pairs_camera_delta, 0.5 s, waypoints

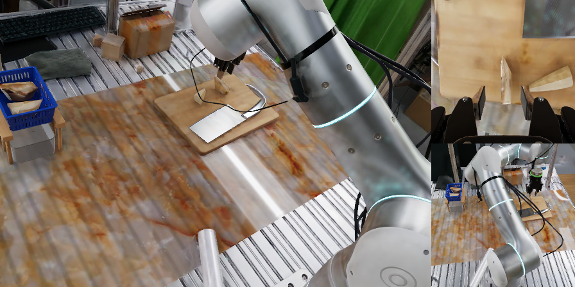R 30 -222 1246, -25 67 70, -66 42 -63, 45. Camera 804, 24 -67 -70

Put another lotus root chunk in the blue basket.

position x=-11 y=+37 z=+32 rotation rx=-0.9 ry=+0.8 rz=+0.4 grip=-41
